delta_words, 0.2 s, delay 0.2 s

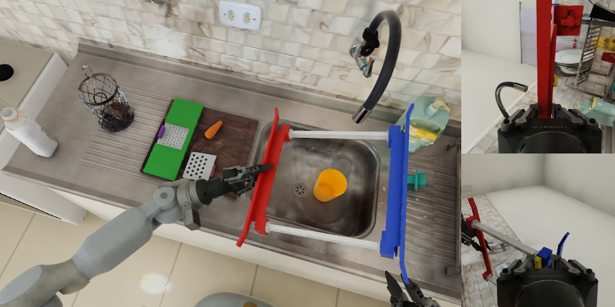R 311 619 23, -57 -48 67, 51 -84 -16, 28. L 97 686 269, 90 -39 19, 42 89 -17, 22. Camera 1025, 0 91 41, 100 0 0

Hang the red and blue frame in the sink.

R right 3 down 35 away 13 tipnear 5 cw 6 tipleft 4 open 26 L left 10 down 28 near 2 ccw 13 tipleft 9 close 22
